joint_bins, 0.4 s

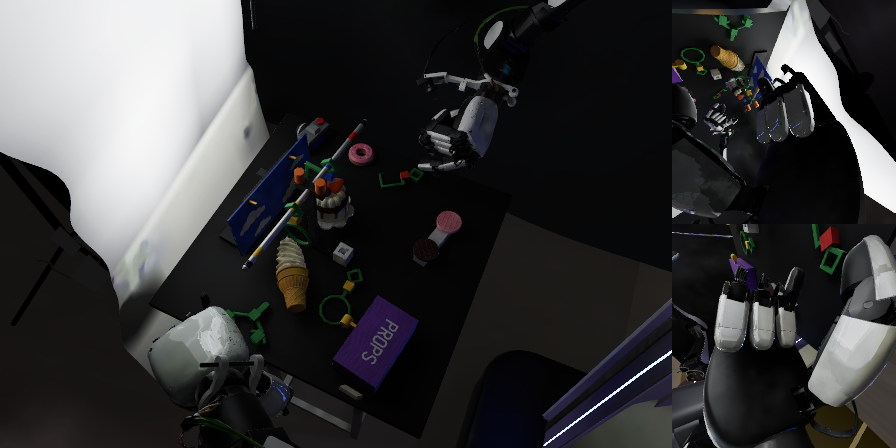R joints -66 -49 72 -62 74 -90, 376 -227 56, 34 17 -93, 26 -96 -8, 45, tips 35 106 72, 37 37 78, 22 74 7, 37 72 -7, 50 71 -23. L joints -14 -32 72 144 -40 -74, 451 303 202, -14 -49 -86, 94 -35 5, 76, tips 21 -122 80, 20 -20 83, 19 -76 9, 34 -74 0, 49 -77 -18. Camera 273 443 832, 21 -50 -84, -92 -40 0

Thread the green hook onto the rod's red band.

122 120 135 114 134 111 139 128 128 128 128 128 128 128 128 128 128 128 128 128 128 128 119 122 147 133 114 118 220 128 128 128 128 128 128 128 128 128 128 128 128 128 128 128
